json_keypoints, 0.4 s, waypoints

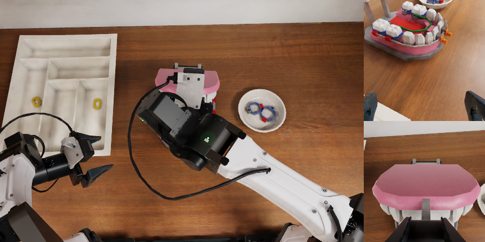R 326 4 288, 77 -5 -64, -7 -100 0, 26. L 243 222 148, 38 -80 -45, -90 -43 -1, 81. Camera 32 30 906, 36 -2 -93, -3 -100 1
{"right": {"points": [233.8, 10.2, 364.8, 327.9, 26.9, 288.5, 324.4, -19.4, 288.3]}, "left": {"points": [197.2, 318.6, 202.8, 197.7, 200.4, 148.1, 289.1, 243.8, 148.7]}}

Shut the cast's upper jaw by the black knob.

{"right": {"points": [192.2, 13.4, 261.1, 264.4, 25.9, 164.3, 261.7, -10.1, 164.4]}, "left": {"points": [197.2, 318.6, 202.8, 197.5, 200.2, 148.2, 289.4, 243.9, 148.8]}}
